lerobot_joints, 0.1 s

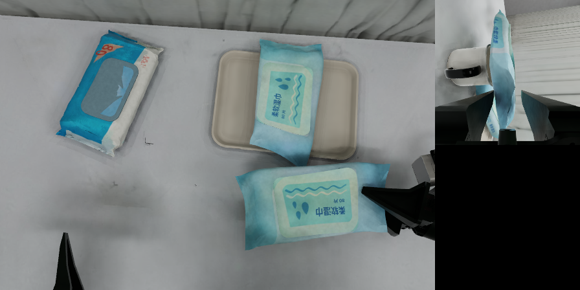R joints -17 120 56 -22 -81 8, 350 -172 106, 27 96 -12, 14 9 99, 40. L joints 2 2 -1 2 3 1, 247 259 224, 100 -1 -3, 1 100 0, 84. Camera 268 41 712, 22 2 -97, 10 -100 0
{"right_j1.pos": -16.9, "right_j2.pos": 119.8, "right_j3.pos": 56.0, "right_j4.pos": -22.4, "right_j5.pos": -80.9, "right_j6.pos": 7.6, "right_grip.pos": 48, "left_j1.pos": 1.6, "left_j2.pos": 2.5, "left_j3.pos": -0.9, "left_j4.pos": 1.6, "left_j5.pos": 3.0, "left_j6.pos": 0.6, "left_grip.pos": 100}

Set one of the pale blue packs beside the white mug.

{"right_j1.pos": -17.1, "right_j2.pos": 120.6, "right_j3.pos": 56.7, "right_j4.pos": -22.9, "right_j5.pos": -76.9, "right_j6.pos": 6.2, "right_grip.pos": 57, "left_j1.pos": 1.6, "left_j2.pos": 2.5, "left_j3.pos": -0.9, "left_j4.pos": 1.6, "left_j5.pos": 3.0, "left_j6.pos": 0.6, "left_grip.pos": 100}
